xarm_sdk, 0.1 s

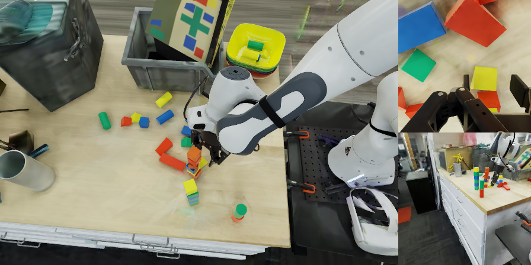R 516 51 26, 17 26 -95, -80 61 2, 54. Camera 508 364 824, 4 -45 -89, -100 -8 0
arm.set_servo_cartesian([515.6, 51.1, 26.4, 178.8, 18.1, -127.6])
arm.set_gripper_position(526)

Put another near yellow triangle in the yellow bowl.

arm.set_servo_cartesian([522.1, 53.3, 20.8, 178.9, 18.3, -127.5])
arm.set_gripper_position(524)
